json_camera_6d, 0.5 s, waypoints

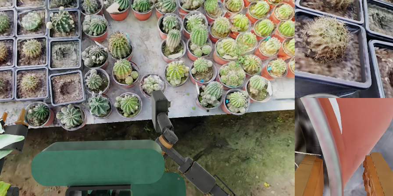R 28 5 1030, -17 -44 88, 2 89 45, 17. L -484 59 864, -1 -83 55, 95 -18 -25, 72. Camera 1101, 0 -19 -98
{"right": {"position": [0.028, 0.005, 1.030], "rotation": [0.984, -0.095, 0.147, 0.020, 0.895, 0.446], "gripper": 0.017}, "left": {"position": [-0.484, 0.059, 0.864], "rotation": [-0.306, -0.526, -0.794, 0.952, -0.177, -0.250], "gripper": 0.072}}

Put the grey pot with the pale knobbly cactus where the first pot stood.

{"right": {"position": [0.028, 0.003, 1.030], "rotation": [0.984, -0.096, 0.148, 0.020, 0.894, 0.447], "gripper": 0.000}, "left": {"position": [-0.485, 0.059, 0.864], "rotation": [-0.306, -0.525, -0.794, 0.952, -0.176, -0.251], "gripper": 0.072}}
